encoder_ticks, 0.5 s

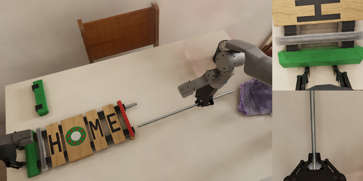R joints 94 62 -118 -82 21 10 63, 419 -353 60, -1 17 -98, 100 4 0, 9. L joints -78 60 102 -72 -20 8 -63, 456 353 18, 4 -25 -97, -100 -3 -3, 55. Camera 121 20 811, 50 -18 -85, -33 -94 0
3112,2759,708,1111,2283,2161,2760,9,1160,2727,3203,1226,1819,2140,1334,55

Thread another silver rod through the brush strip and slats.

3122,2739,666,1128,2307,2150,2731,0,1160,2727,3203,1226,1819,2140,1334,56
